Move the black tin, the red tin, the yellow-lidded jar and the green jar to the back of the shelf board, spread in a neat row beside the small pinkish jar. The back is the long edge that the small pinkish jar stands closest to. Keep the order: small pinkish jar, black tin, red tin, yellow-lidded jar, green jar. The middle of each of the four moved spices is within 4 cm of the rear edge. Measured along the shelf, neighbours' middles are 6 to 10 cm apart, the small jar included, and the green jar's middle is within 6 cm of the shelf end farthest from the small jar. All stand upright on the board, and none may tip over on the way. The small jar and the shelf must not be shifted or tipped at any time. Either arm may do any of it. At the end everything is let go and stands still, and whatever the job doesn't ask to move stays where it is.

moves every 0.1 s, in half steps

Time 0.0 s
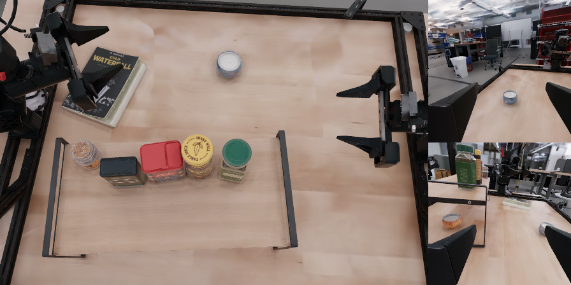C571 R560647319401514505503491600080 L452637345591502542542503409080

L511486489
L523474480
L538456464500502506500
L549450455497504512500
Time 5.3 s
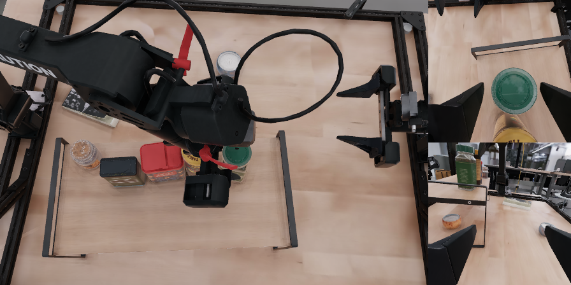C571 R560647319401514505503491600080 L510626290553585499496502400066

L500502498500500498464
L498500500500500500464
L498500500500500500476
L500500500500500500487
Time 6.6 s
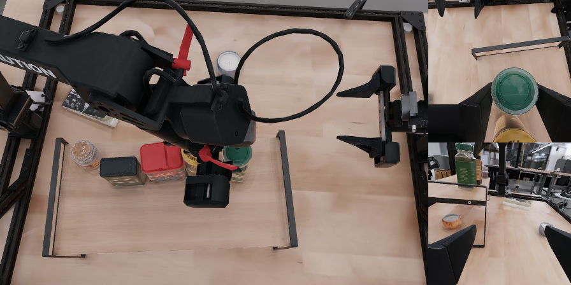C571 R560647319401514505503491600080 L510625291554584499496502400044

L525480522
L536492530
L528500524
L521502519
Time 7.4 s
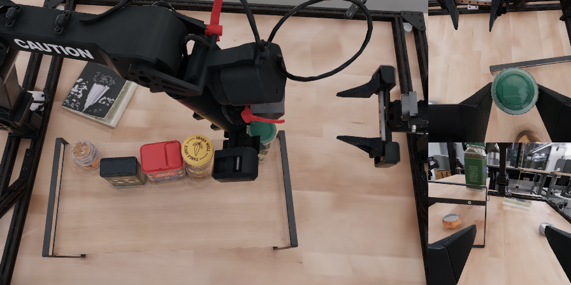C571 R560647319401514505503491600080 L520624299553584500496502400044

L508506507
L506510504
L504510500
L502508502
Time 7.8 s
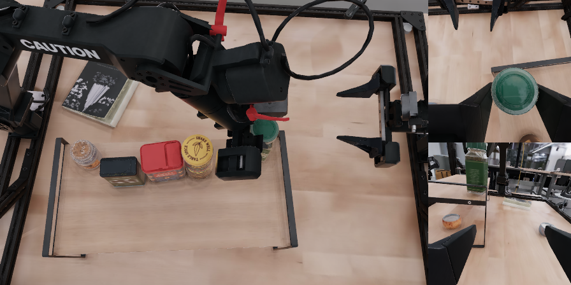C571 R560647319401514505503491600080 L521625300553585499496502400044

L502510502
L502510502
L502504500
hold
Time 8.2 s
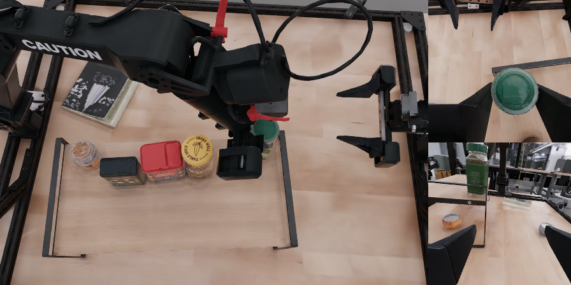C571 R560647319401514505503491600080 L521626300554584499496502400044

hold
hold
L500502500500500500517
L498502500500500500517
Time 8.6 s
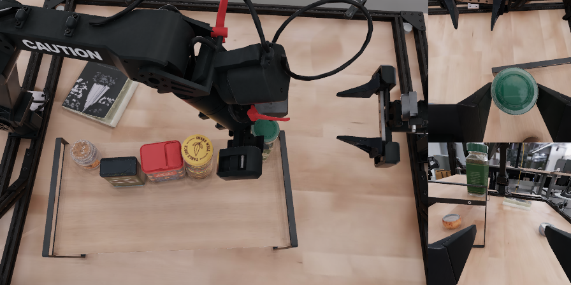C571 R560647319401514505503491600080 L521627300554584499496502400052

L498502500500500502514
hold
hold
hold
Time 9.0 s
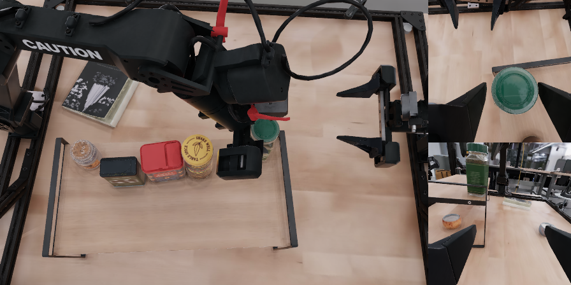C571 R560647319401514505503491600080 L521626300553585500496502400060

hold
L492482497500500500520
L484464493500500500520
L459454487500496502512
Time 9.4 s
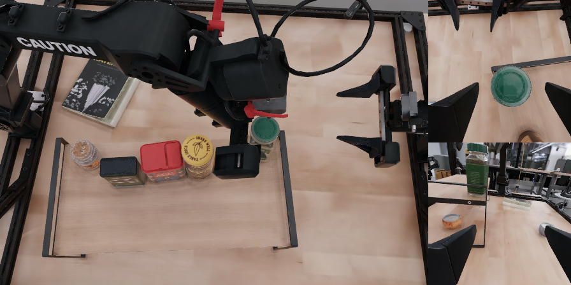C571 R560647319401514505503491600080 L519622299553585499496502400079

L435454480500492506500
L427472479499488508500
L435490480499490508500
L447500482499492508500
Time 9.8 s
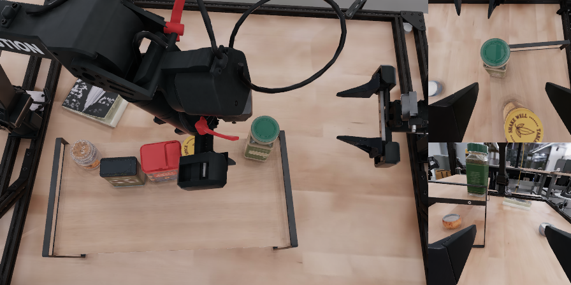C571 R560647319401514505503491600080 L506617295549587502502501400079

L459500487502492506500
L476500492
L482500497
L478500497500498502500
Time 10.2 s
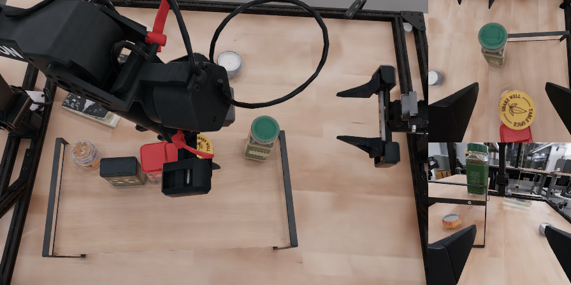C571 R560647319401514505503491600080 L501617293547588504505502400079

L478500495500496504500
L482498493
L486498497
L488500497500498500500
